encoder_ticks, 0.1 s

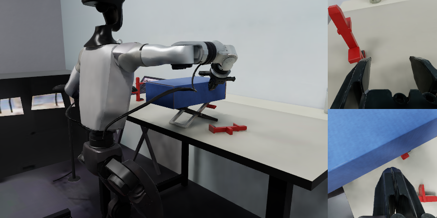R joints -44 -89 32 10 51 22 69, 289 -224 155, 30 63 -72, 90 -44 -1, 0. L joints 7 39 27 -15 -30 30 -20, 302 312 86, 94 -4 -34, -9 -99 -12, 48. Camera -491 -902 317, 62 75 -23, 77 -64 0
1545,1033,2415,2164,2631,2301,2835,0,2122,2496,2359,1877,1710,2389,1825,48

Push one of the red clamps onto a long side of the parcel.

1545,1033,2415,2164,2631,2301,2835,0,2105,2483,2384,1919,1694,2398,1840,48
